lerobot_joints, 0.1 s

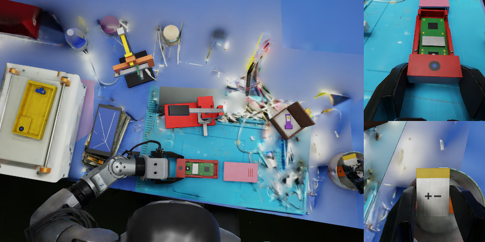R joints 15 -71 -12 30 43 9 56, 173 -425 74, 54 17 -83, 28 -96 -1, 33. L joints -22 52 -55 -1 -19 -12 -36, 151 9 12, 1 -90 -44, -100 0 -2, 50. Camera 159 8 873, 14 0 -99, 4 -100 1
{"right_j1.pos": 14.5, "right_j2.pos": -71.3, "right_j3.pos": -11.9, "right_j4.pos": 30.3, "right_j5.pos": 42.7, "right_j6.pos": 9.4, "right_j7.pos": 55.9, "right_grip.pos": 40, "left_j1.pos": -21.5, "left_j2.pos": 51.8, "left_j3.pos": -54.6, "left_j4.pos": -1.3, "left_j5.pos": -19.2, "left_j6.pos": -12.2, "left_j7.pos": -36.2, "left_grip.pos": 61}

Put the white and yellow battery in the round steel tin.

{"right_j1.pos": 14.6, "right_j2.pos": -71.1, "right_j3.pos": -12.9, "right_j4.pos": 32.8, "right_j5.pos": 43.3, "right_j6.pos": 8.5, "right_j7.pos": 56.7, "right_grip.pos": 21, "left_j1.pos": -21.5, "left_j2.pos": 51.8, "left_j3.pos": -54.6, "left_j4.pos": -1.3, "left_j5.pos": -19.2, "left_j6.pos": -12.2, "left_j7.pos": -36.2, "left_grip.pos": 42}
